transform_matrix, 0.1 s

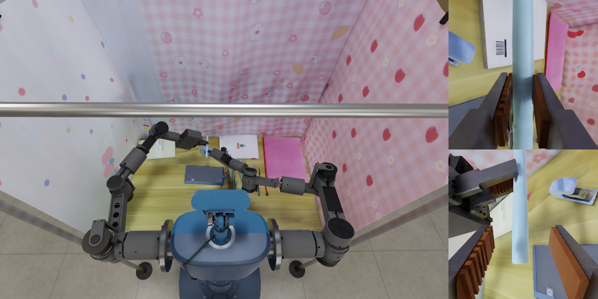R 503 43 163, 64 61 -47, 0 -61 -79, 36. L 578 83 149, 19 -80 -57, 0 -58 81, 13. Camera -172 3 1196, 56 -2 -83, -1 -100 2
right matrix: 0.769 -0.004 0.640 0.503 -0.508 -0.611 0.607 0.043 0.389 -0.791 -0.472 0.163; gripper: 0.036
left matrix: 0.983 0.000 0.186 0.578 0.152 -0.580 -0.801 0.083 0.108 0.815 -0.569 0.149; gripper: 0.013

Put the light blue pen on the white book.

right matrix: 0.766 0.002 0.642 0.514 -0.507 -0.612 0.607 0.056 0.394 -0.791 -0.468 0.156; gripper: 0.029
left gripper: 0.000
